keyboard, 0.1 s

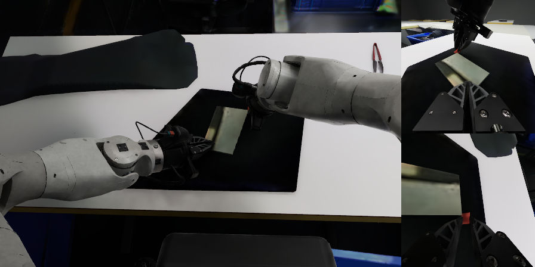R 81 842 571, -21 89 40, 28 -34 90, 16. L -38 853 472, 77 49 41, 46 1 -89, 0. Camera 868, -6 86 51, 100 7 0

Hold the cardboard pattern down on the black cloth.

R> a2 s5 x16 L> f1
